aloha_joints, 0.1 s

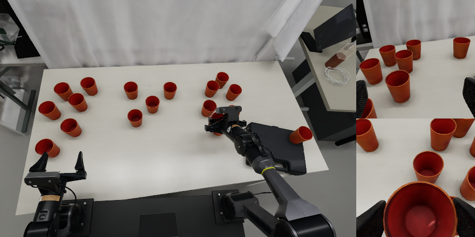R joints 3 69 -35 0 16 0, 318 -266 180, 70 8 -71, 11 -99 -1, 68. L joints 0 -1 0 4 18 2, 180 305 201, 98 2 -21, 1 -100 -9, 100. Camera -1 2 865, 43 -13 -90, -7 -99 11
[0.001, -0.015, -0.002, 0.067, 0.312, 0.029, 1.00, 0.046, 1.209, -0.608, 0.006, 0.281, -0.002, 0.68]

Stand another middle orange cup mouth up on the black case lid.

[0.001, -0.015, -0.002, 0.067, 0.312, 0.029, 1.00, -0.223, 1.095, -0.576, 0.041, 0.372, -0.041, 0.27]
